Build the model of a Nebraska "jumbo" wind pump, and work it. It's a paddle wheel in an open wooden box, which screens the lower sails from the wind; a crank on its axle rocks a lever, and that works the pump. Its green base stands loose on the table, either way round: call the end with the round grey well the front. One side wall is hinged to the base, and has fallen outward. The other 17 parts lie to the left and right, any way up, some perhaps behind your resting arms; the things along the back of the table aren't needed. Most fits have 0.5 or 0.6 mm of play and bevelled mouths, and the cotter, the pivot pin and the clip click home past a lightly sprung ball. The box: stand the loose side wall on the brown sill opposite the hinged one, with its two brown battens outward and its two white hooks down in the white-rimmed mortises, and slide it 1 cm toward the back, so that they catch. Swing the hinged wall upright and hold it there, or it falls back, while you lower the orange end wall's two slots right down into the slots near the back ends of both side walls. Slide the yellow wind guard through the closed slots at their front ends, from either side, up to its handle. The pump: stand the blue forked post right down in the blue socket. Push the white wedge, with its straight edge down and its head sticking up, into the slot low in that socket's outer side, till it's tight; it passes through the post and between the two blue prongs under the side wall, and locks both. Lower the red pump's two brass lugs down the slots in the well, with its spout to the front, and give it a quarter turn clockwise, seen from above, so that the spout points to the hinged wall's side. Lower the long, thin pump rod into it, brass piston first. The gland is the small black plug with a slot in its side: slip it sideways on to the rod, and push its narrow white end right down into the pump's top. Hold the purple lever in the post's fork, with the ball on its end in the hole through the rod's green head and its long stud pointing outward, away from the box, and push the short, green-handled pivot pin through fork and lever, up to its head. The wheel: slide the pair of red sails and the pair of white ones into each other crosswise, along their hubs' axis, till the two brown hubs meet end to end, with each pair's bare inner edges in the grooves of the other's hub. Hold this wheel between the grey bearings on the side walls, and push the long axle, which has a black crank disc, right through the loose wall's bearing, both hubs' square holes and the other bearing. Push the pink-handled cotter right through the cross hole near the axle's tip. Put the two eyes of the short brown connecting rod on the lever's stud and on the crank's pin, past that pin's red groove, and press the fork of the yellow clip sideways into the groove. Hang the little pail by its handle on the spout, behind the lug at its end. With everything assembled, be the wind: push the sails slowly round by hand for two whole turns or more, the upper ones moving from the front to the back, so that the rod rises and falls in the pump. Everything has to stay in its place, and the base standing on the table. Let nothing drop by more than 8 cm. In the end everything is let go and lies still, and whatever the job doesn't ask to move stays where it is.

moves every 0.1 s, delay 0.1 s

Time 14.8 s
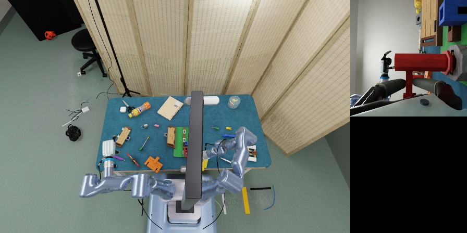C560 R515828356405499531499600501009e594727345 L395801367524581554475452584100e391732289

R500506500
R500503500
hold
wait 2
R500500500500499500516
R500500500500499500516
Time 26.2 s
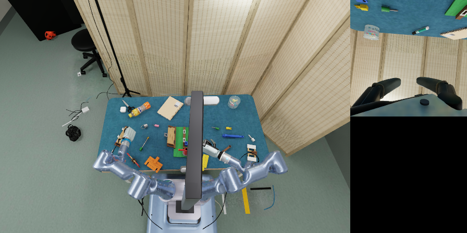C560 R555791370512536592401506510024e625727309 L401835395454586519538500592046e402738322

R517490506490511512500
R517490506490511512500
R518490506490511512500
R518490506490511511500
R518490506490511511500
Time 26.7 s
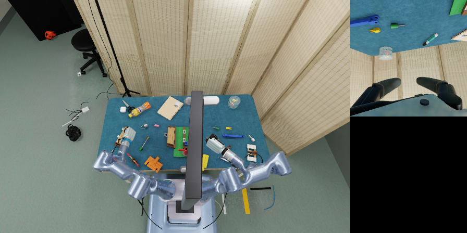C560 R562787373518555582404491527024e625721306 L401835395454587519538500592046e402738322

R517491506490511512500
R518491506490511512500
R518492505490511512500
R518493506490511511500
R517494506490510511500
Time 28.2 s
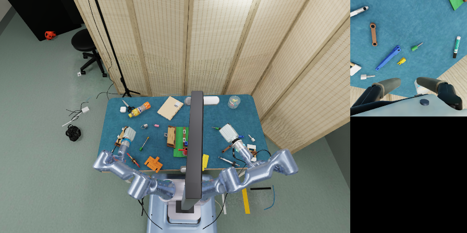C560 R581782379509590543435473571024e621702303 L401835395454587519538500592046e402738322

R507501502496504504500
R504500502498502502500
hold
hold
hold
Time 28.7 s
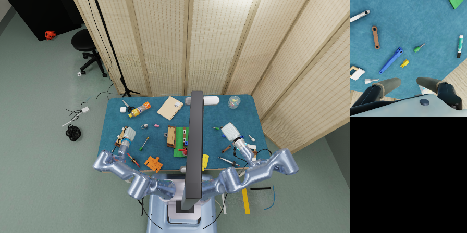C560 R583782379508592539438474574025e620701303 L401835395454587519538500592046e402738322

R503501501498502502500
R505501502496504504500
R507501503496504504500
R507501502496504504500
R505501501498503502500
R502501501
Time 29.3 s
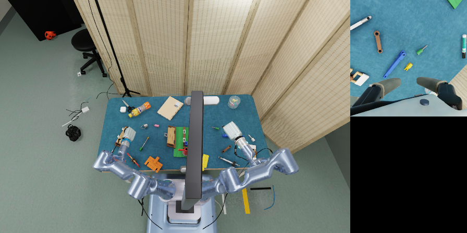C560 R585783380504594533444475579025e619699303 L401835395454587519538500592046e402738322

hold
hold
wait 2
L499510500
L498518500
L499520499
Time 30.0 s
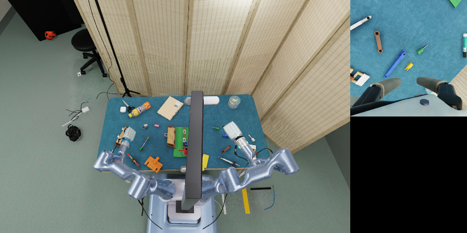C560 R585783380504594533445475580025e619699303 L401838396454586519538500592046e402741322

L499517499
L499510499
L497508499
L496507500
L495508500
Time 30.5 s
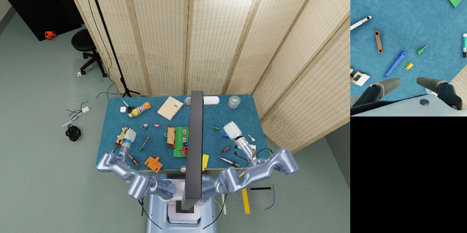C560 R585783380504594533445475580025e619699303 L401843396454587519538500592046e404746322

L496508500
L496508501
L496508501
L497506500
L498503499500501500460
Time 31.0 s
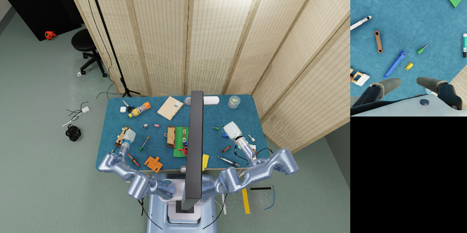C560 R585783380504594533445475580025e619699303 L399846397454586519538500592046e405750322

L499501499500501500460
L498500499500500500475
L499500499500500500474
L499500499500500500474
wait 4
L499494500
L499488500
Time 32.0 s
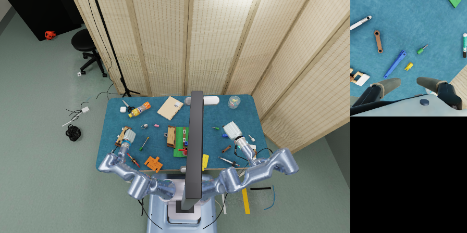C560 R585783380504594533445475580025e619699303 L399846396454587519539500592029e404748322

L499478501
L500471503
L499479504
L499491504
L501498502
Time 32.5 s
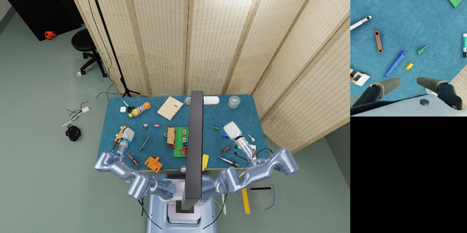C560 R585783380504594533445475580025e619699303 L398839396454587519539501592029e402741322

L502499502
L501499502
L501498502
L501498502
L501499502
L501498503
L501498503
L501498502
L501498502
L501499502
L500498503
L500498503
L509489502500499497490
L518480501499499494490
L530470502499498489490
L535465501498498487490
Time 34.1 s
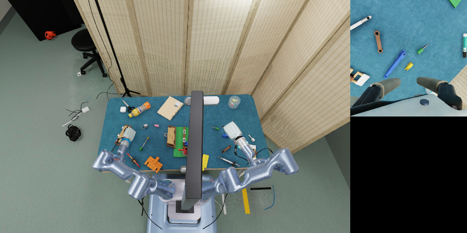C560 R585783380504594533445475580025e619699303 L405833395462591516537499593029e402735322

L537469501498498487490
L533475502498498488490
L533480500498498488490
L520487501499499493490
L522489501499499493490
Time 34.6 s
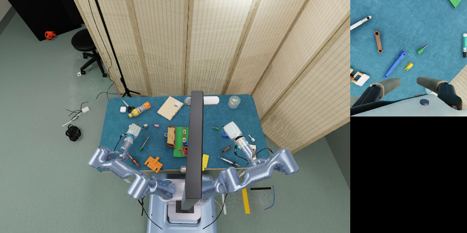C560 R585783380504594533445475580025e619699303 L421822395480597512533495594029e402724323

L529489500498498490490
L537486501498499488490
L536488501498499487490
L536490500497498487490
L535491499497498488490
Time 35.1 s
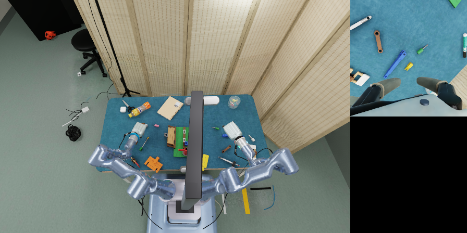C560 R585783380504594533445475580025e619699303 L434818394498600508529493595029e403721324

L536491500498499488490
L537492500498499487490
L536494499497498488490
L537493499497498488490
L539492500498498487490
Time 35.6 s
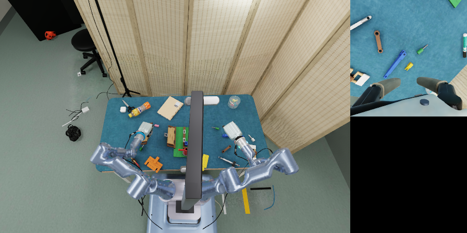C560 R585783380504594533445475580025e619699303 L453815394521598502523493597029e404722326

L536492500498499487490
L536493499498499487490
L537492500497498487490
L537492499497498487490
L536492500498499487490
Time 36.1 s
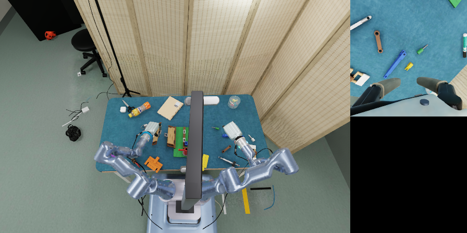C560 R585783380504594533445475580025e619699303 L468812394541591500518492598029e406726329

L537493500498498487490
L534494500498498488490
L536495500497498487490
L538496499497498486490
L534497500498499488490
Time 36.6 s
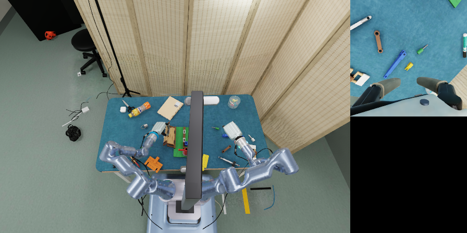C560 R585783380504594533445475580025e619699303 L487809393562578498512493599029e410735333

L533501500497498488490
L535504501497498486490
L533504500498498487490
L528508499498499490490
L524510500498498491490
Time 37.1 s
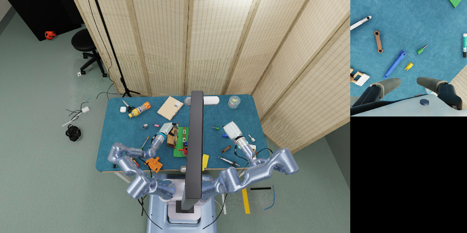C560 R585783380504594533445475580025e619699303 L501811394576565497508495600029e415746334

L521510500498499492490
L518508500498499493490
L510505501499499496490
L508504500500500497490
L508504501500500497490
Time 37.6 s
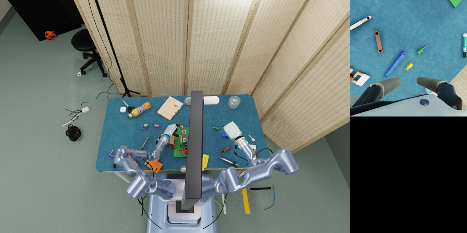C560 R585783380504594533445475580025e619699303 L509815394583555497506497600029e420756334

L508505500500499497490
L507505500500499497490
L506504501499499497490
L506504501
L507504501500500498490
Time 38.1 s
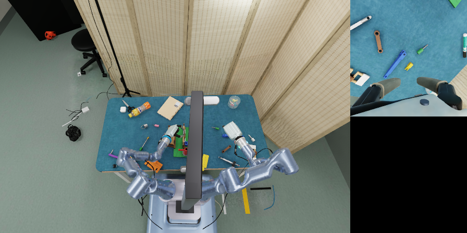C560 R585783380504594533445475580025e619699303 L512817394585552497504498600029e422760333

L505502500
L503500500
hold
hold
L501501501
L501504501500499499490
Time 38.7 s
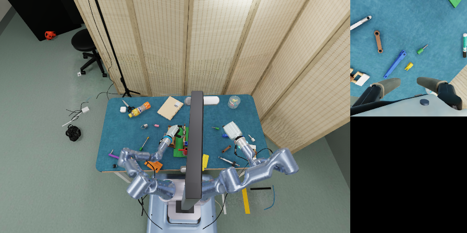C560 R585783380504594533445475580025e619699303 L513818394586551497505497600029e423762333

L501505500
L500506500501498500490
L500506500
L500506500
L500506500
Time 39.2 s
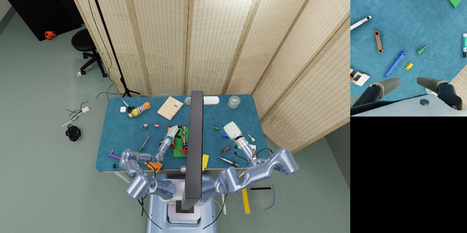C560 R585783380504594533445475580025e619699303 L514821394587550500503497600029e424765331

L500506501
L501504500
hold
hold
hold
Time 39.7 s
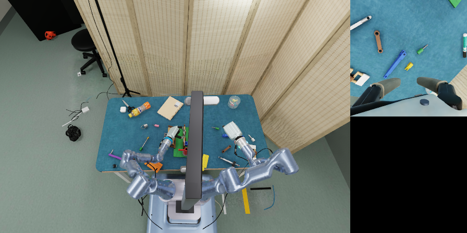C560 R585783380504594533445475580025e619699303 L514822394587550500502496600029e425766331

L500504499
L500506499500501499490
L499508499
L498510498
L498510498
L497510498
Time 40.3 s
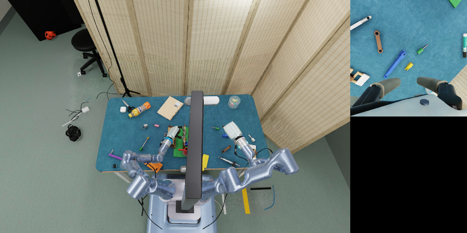C560 R585783380504594533445475580025e619699303 L514822394588548500503494600030e425767330

L496509498
L496509499
L496510499
L496510498
L496509498
L496509499
L496509499
L496509498
L496509498
L496509499
L496509499
L496504499498500500490
L496499499499500498490
L496494499500500497490
L498488500501500496490
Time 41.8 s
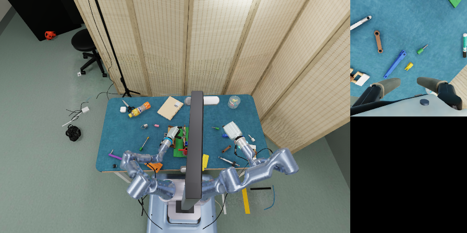C560 R585783380504594533445475580025e619699303 L514822394589546499503496600030e425767330

L499491501
L499495502
L500498501
L500498501
L500498501
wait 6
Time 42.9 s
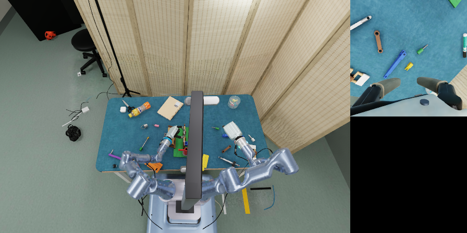C560 R585783380504594533445475580025e619699303 L513820394590543500503495600030e424767329

L500501500
L500503499
L500505499
L500507499
L500508500
L500508499
L500506498
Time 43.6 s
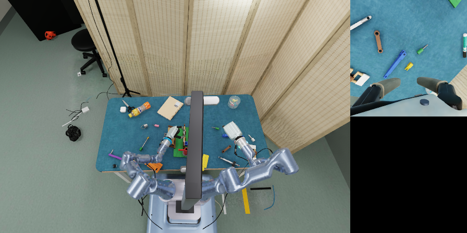C560 R585783380504594533445475580025e619699303 L513822395590543500503494600030e425768329

L500503499
L500503499
L500503499
L500503499
L500503499
L500503499
L500503499
L500503499
L500503499
L500503499
L500503499
L500503499
L500505498500501501490
L500508498
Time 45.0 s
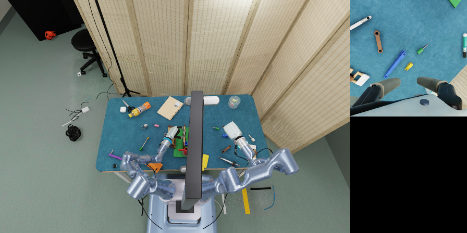C560 R585783380504594533445475580026e619699303 L513822394590543500503494600030e425768329

L500509497
L499509498
L498509498
L498509498
L498509498
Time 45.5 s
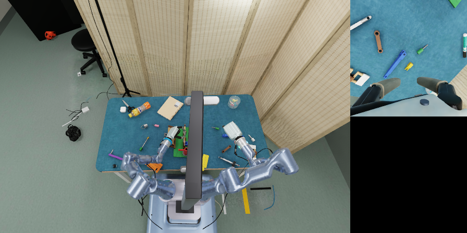C560 R585783380504594533445475580026e619699303 L514822394591542500503492600030e425769329

L498509498
L497509498
L497509498
L498509498
L498509498
L497509498
L497509498
L498509498
L498509498
L497504498499500501490
L497499498499500499490
L498494498499500498490
L498489500501500497490
L499492501
L499496501
hold
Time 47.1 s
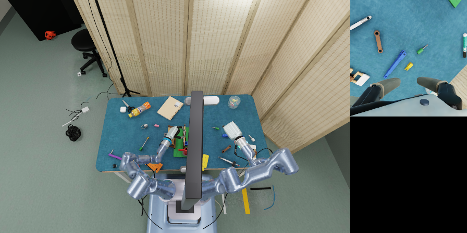C560 R585783380504594533445475580026e619699303 L514820394592540499504493600030e424768328

hold
hold
hold
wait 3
L499502501
L499504502499499500490
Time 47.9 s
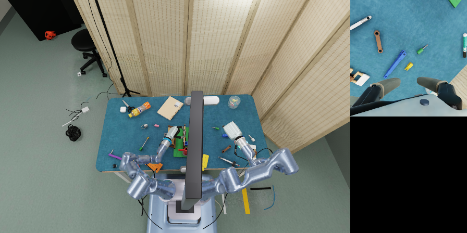C560 R585783380504594533445475580026e619699303 L513820394592539500503493600030e424768328

L500507501
L502507500
L502507499
L502508498
L502505498
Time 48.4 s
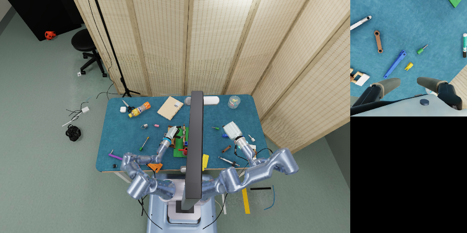C560 R585783380504594533445475580026e619699303 L513822395592539501502493600030e425769328

L501505497
L501505497
L501505497
L501505497
L501505497
L501505497
L501505497
L501504497
L501504497
L501505497
L501505498
L501505498
L501501497
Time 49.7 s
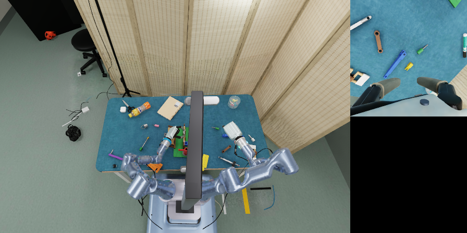C560 R585783380504594533445475580026e619699303 L513822395592538501502492600030e425769328

L501498496
L502495496
L501491498
L500493500
L499496501
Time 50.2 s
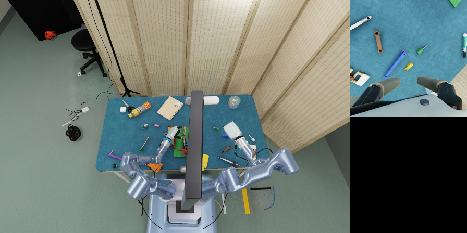C560 R585783380504594533445475580026e619699303 L514820394592540500503494600030e425768328

L500498501
L500498501
L500498501
L500498501
L500498501
L500498501
L500498501
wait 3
L501501500501501500490
L501503499
L500506499
L501507498
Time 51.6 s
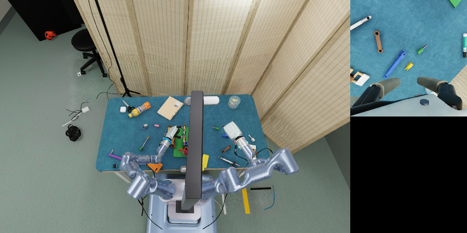C560 R585783380504594533445475580026e619699303 L513820394592539500503493600030e424768328

L500508499
L501508499
L501506499
L501503499
L501502499
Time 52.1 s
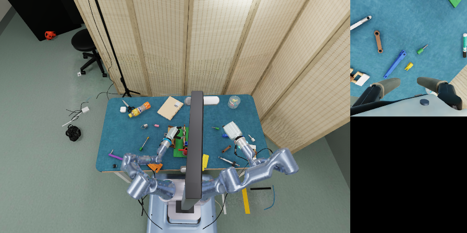C560 R585783380504594533445475580026e619699303 L513822394592539500503492600030e426770328

L501502499
L501502499
L501502499
L501502499
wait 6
L500504499
L500506499
L500508499
L499510499
L498510499
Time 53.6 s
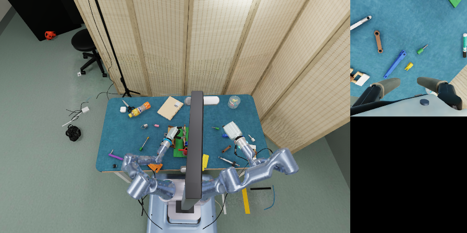C560 R585783380504594533445475580026e619699303 L514822394593538500503491600030e427770328

L497510499
L497510499
L496510499
L496509499
L496509499
L496510499
L496510499
L496509499
L496509499
L496510499
L496510499
L496509499
L496504499498500499490
L496499499499500497490
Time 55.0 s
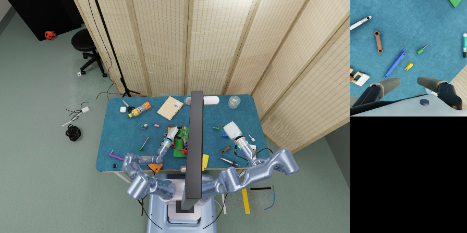C560 R585783380504594533445475580026e619699303 L514822394593536500503491600030e427771327

L496494499500501497490
L498488500501501496490
L499491500
L499496501
L499498501
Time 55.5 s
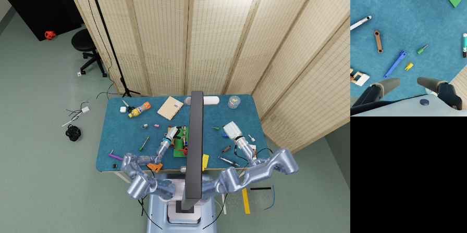C560 R585783380504594533445475580026e619699303 L514820394595532499504491600030e426770327

L499498501
L499498500
L499498500
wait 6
L500503500
L500506500
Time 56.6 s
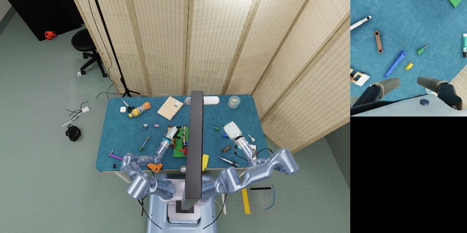C560 R585783380504594533445475580026e619699303 L513820394595532499504491600030e426770327

L500507499
L501504498
hold
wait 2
L501502499500499499490
L500503499
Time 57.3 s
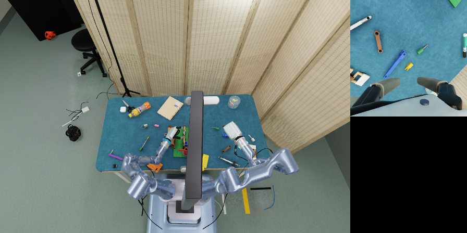C560 R585783380504594533445475580026e619699303 L513821394595532500503491600030e426771327

L501505499
L500507500
L501507499
L501505498
L501505499
